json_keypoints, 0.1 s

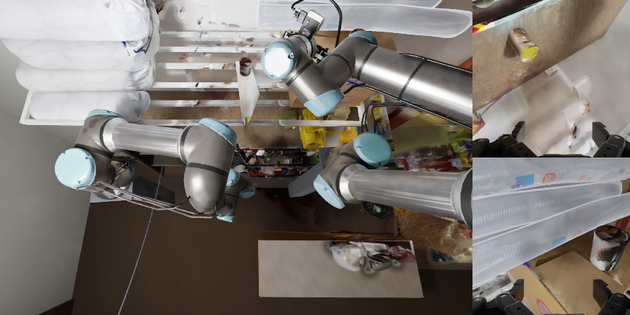R 325 -293 877, 63 -53 -56, -65 -76 -1, 88. L 225 -10 299, 93 24 -30, -2 81 59, 88. Camera -190 -20 1434, 28 -2 -96, -7 -100 0
{"right": {"points": [248.9, -229.2, 944.4, 359.6, -252.4, 877.3, 289.5, -334.0, 876.1]}, "left": {"points": [113.8, -38.0, 334.5, 223.7, 34.1, 330.6, 226.0, -53.1, 267.6]}}

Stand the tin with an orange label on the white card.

{"right": {"points": [227.2, -295.2, 955.7, 336.5, -334.1, 894.0, 258.2, -407.2, 894.3]}, "left": {"points": [165.4, -32.6, 265.3, 256.7, 56.3, 232.7, 276.4, -42.7, 195.4]}}
